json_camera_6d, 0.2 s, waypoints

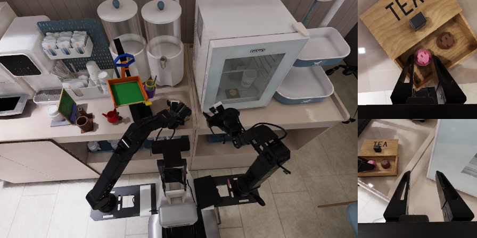R 147 -36 960, -49 -48 73, 85 -46 26, 37. L -21 6 1039, 2 -5 100, 100 5 -2, 24. Camera 917, -2 -52 -86
{"right": {"position": [0.147, -0.036, 0.960], "rotation": [-0.212, -0.743, -0.635, 0.847, -0.464, 0.260], "gripper": 0.037}, "left": {"position": [-0.021, 0.006, 1.039], "rotation": [0.051, -0.998, -0.048, 0.998, 0.052, -0.018], "gripper": 0.024}}

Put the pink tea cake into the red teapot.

{"right": {"position": [0.147, -0.036, 0.960], "rotation": [-0.210, -0.742, -0.636, 0.847, -0.464, 0.261], "gripper": 0.038}, "left": {"position": [-0.024, 0.009, 1.016], "rotation": [0.046, -0.998, -0.032, 0.999, 0.046, -0.008], "gripper": 0.000}}
